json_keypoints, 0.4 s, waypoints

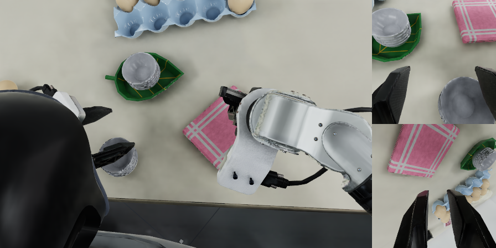R 251 -84 107, 40 42 -81, 14 85 51, 19. L 243 111 58, 54 -65 -54, -75 -66 4, 67. Camera -17 -195 727, 36 27 -89, 12 -96 -24
{"right": {"points": [203.0, -134.5, 205.0, 248.7, -100.4, 97.6, 254.2, -67.5, 117.4]}, "left": {"points": [177.6, 188.6, 122.4, 210.3, 82.2, 59.9, 275.5, 140.0, 56.4]}}

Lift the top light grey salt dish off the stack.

{"right": {"points": [202.9, -134.4, 205.1, 248.8, -100.7, 97.6, 254.4, -67.1, 117.8]}, "left": {"points": [143.9, 194.5, 118.9, 174.7, 86.3, 58.4, 242.8, 141.8, 57.6]}}
